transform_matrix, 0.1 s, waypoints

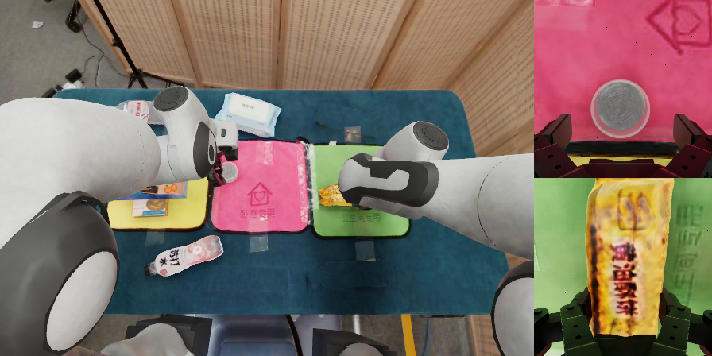R 450 -231 47, -1 14 -99, -100 -9 0, 52. L 488 150 58, 1 -17 -99, -99 -12 1, 85. Camera 153 -4 850, 37 3 -93, 9 -100 0
right matrix: 0.094 -0.995 -0.011 0.450 -0.986 -0.095 0.140 -0.231 -0.141 -0.002 -0.990 0.047; gripper: 0.052
left matrix: 0.119 -0.993 0.014 0.488 -0.978 -0.120 -0.168 0.150 0.169 0.006 -0.986 0.058; gripper: 0.085

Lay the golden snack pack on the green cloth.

right matrix: 0.109 -0.994 -0.015 0.450 -0.984 -0.110 0.140 -0.231 -0.141 0.000 -0.990 0.031; gripper: 0.013
left matrix: 0.127 -0.992 0.016 0.490 -0.976 -0.128 -0.178 0.141 0.178 0.007 -0.984 0.024
